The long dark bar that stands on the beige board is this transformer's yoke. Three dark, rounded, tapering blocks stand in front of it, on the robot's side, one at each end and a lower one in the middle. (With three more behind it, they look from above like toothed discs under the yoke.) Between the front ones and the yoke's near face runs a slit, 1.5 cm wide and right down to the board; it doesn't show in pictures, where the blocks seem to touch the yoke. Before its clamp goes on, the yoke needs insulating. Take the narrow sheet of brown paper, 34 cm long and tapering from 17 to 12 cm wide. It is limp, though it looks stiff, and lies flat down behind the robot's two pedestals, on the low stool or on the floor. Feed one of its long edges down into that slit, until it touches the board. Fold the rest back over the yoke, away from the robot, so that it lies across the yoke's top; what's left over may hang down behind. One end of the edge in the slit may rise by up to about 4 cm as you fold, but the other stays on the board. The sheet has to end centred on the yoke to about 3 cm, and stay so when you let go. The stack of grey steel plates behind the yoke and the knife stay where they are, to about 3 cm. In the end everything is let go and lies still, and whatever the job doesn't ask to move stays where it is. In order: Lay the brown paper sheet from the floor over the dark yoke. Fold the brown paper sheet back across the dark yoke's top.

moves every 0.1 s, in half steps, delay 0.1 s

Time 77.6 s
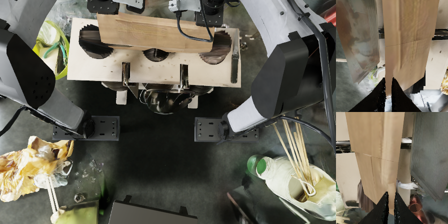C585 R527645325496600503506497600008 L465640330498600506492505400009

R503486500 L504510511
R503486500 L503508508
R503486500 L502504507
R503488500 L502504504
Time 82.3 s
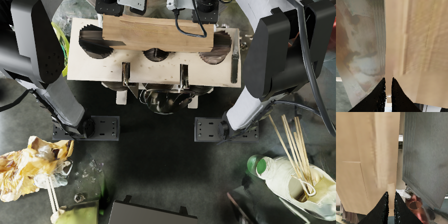C585 R528653331503600501508499600008 L465656338502600501490501401009

R500504494
R498502496
R498502496
R498500496
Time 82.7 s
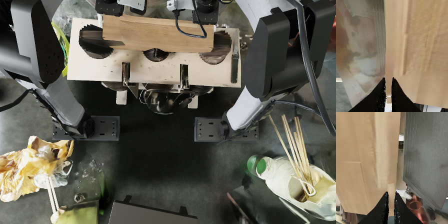C585 R528653331502600500508499600008 L466656338502600501489501401009

R498500496
R498500496
R498500496
R498500496
R498500496
R498500496
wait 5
R499498499499500499514 L502498504500500500514
R499496501499500499514 L500496506500500500514
R499494504500500500511 L499494507500500500511
R502490513 L497496503
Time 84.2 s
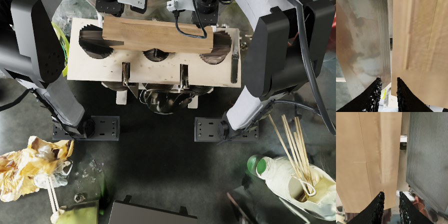C585 R528654329502600498508502600021 L466655339503600502489503401021

R502480515 L496490499
R503470518505500497500 L494484495
R502450515508500497508 L492468485495500503507
R502434513511500496508 L489454474493500505507
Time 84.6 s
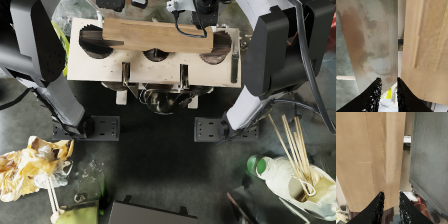C585 R527652329501600496508504600024 L467652342505600506489507401024

R503416497512500495509 L487436457493500505510
R505398486515500495506 L487420443496500504506
R507378471521500497509 L487400427499500504509
R506362460525500496506 L489380418503500503506
